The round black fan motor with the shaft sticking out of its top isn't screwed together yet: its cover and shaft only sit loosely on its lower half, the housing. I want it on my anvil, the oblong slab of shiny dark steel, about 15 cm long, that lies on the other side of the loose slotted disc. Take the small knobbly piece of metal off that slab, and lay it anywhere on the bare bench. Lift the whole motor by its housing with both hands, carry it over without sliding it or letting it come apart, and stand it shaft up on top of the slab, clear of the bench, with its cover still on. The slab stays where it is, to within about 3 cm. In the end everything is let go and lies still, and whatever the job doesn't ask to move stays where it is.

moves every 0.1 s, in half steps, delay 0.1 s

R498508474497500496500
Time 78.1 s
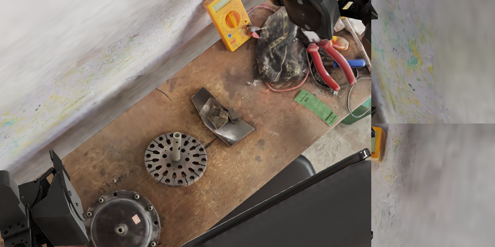C580 R541704370441555560570497571104e608669259 L429707278467555577593505536105e484668160

R496514448494500494500
R490528406488498489494
R490536381485496485494
R487538365483494486492
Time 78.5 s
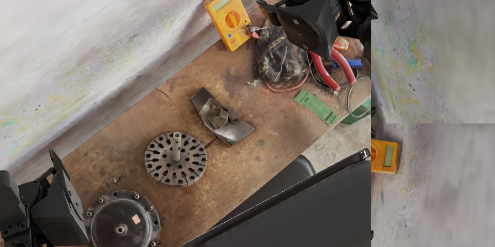C580 R540708354445563556569496572100e610668251 L429707278467555577593505536105e484668160

R489538365483496486495
R487536365483496486494
R487538365483496486500e520480447
R487536365483496486494e520478451
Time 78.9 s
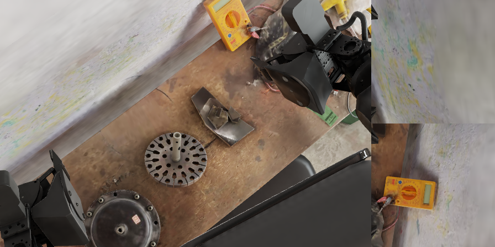C580 R538715328452574547568497573093e613665238 L429707278467555577593505536105e484668160

R488538364481496485500
R485536364483496486494
R485536364483496486495
R487530386483496489495
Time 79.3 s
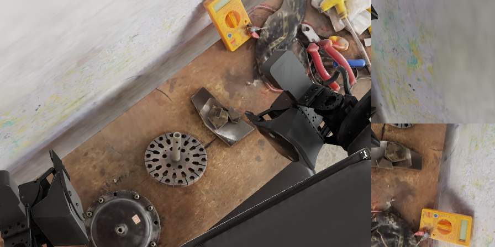C580 R537723302461584537567498575087e615662229 L429707278467555577593505536105e484668160

R488522409487496491500
R494514444494498494500e507492490
R494508460495498497500e510494499
R501506482
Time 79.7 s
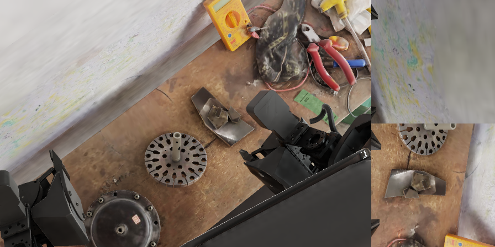C580 R535726289464588532566499576084e615660225 L429707278467555577593505536105e484668160

R499502493
hold
hold
R490510510500504500500
R481520519500508500500
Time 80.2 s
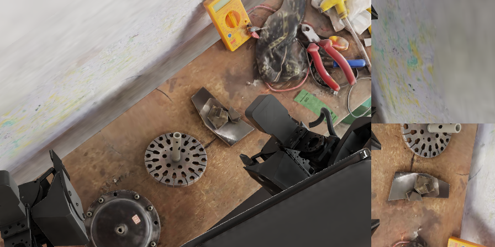C580 R535727289465588531566499575084e613661225 L429707278467555577593505536105e484668160

R466532534499512502500
R457540545500516500500
R452544551502516501500
R451544548501516503500e449532539
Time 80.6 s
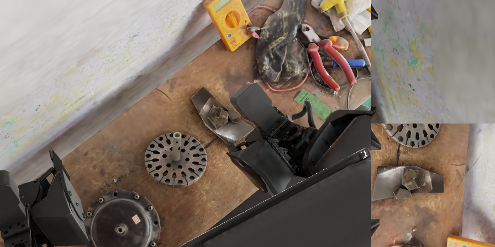C580 R526736298469588535574500567084e603667229 L429707278467555577593505536105e484668160

R466540538500510500500e473522542
R477536531500504500500
R485526519
R488520509
